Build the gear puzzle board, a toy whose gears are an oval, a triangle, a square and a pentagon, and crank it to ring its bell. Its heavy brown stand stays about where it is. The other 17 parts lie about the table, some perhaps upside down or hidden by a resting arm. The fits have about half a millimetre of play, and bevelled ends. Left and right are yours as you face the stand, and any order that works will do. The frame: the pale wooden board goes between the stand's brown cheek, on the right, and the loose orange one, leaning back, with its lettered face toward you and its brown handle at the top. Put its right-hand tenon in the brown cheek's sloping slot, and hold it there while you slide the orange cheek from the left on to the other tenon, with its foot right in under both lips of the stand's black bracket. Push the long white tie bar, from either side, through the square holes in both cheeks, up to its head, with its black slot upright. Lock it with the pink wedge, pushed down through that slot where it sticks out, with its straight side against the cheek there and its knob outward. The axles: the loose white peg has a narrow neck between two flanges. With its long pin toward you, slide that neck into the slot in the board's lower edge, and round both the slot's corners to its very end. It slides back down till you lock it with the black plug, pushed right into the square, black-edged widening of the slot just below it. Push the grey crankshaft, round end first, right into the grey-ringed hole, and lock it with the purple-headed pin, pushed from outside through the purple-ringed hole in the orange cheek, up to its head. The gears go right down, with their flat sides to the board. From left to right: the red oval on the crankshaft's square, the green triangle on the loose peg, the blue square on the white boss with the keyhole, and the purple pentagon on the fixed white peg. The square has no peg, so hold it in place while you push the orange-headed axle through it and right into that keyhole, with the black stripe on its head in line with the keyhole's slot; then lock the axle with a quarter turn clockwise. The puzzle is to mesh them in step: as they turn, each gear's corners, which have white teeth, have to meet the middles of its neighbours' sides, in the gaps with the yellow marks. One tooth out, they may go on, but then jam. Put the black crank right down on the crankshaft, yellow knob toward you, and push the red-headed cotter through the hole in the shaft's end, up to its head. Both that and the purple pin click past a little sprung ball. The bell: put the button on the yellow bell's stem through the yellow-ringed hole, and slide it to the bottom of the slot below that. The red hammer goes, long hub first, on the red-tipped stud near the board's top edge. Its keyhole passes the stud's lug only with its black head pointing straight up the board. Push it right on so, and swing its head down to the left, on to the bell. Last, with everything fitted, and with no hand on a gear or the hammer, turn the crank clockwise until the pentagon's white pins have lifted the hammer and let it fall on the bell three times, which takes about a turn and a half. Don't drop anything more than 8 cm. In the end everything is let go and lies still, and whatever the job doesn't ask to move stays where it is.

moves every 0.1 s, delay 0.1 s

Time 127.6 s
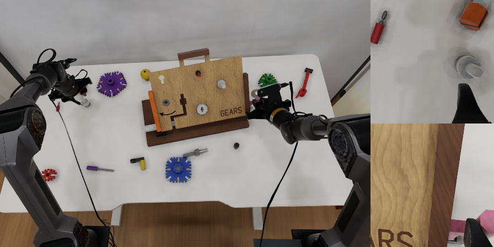C565 R550693356477564573596501529016 L391696368488596524589500546037

R501511497
R501512497498500501490
R501513497
R501513497497500501490
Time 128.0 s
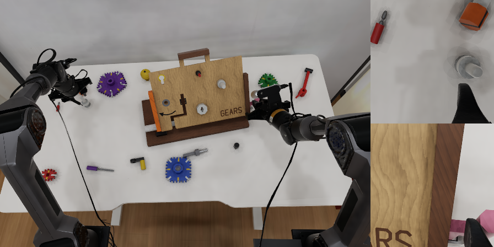C565 R550695356477564573596501529016 L391696368488596524589500546037

R501513497
R501513497
R500512497
R500512497
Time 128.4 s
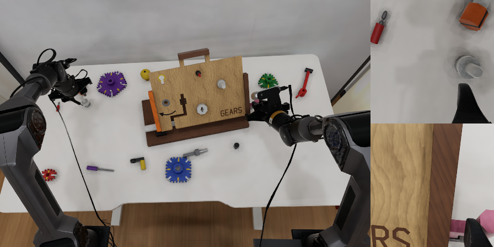C565 R550697356476564573596503529016 L391696368488596524589500546037

R501514497
R501513497
R501510497
R500508497
